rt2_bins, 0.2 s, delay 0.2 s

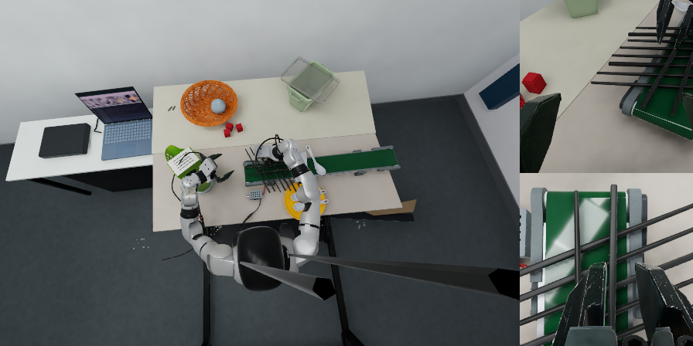R 377 -44 127, 5 53 -85, 100 -3 4, 19. L 366 113 176, 50 -80 -33, -86 -50 -10, 82. Camera 53 -4 987, 30 -2 -95, -12 -99 -1

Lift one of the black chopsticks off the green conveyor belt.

0 128 131 122 129 126 127 199 128 128 128 128 128 128 124
